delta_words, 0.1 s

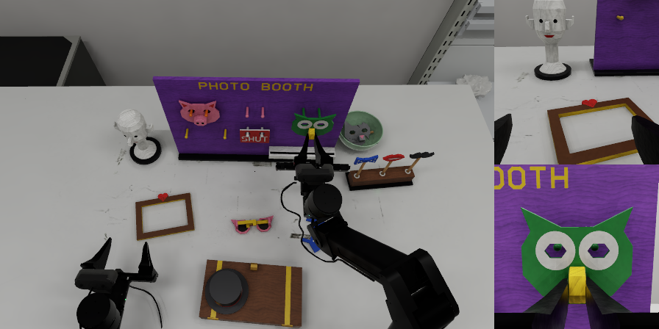R 147 701 470, 4 -20 98, 100 0 -4, 14. L -298 809 237, 5 11 99, 100 -2 -5, 88. Camera 908, -1 87 49, 100 1 0

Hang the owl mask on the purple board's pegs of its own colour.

R left 1 away 2 tipaway 0 close 14 L right 0
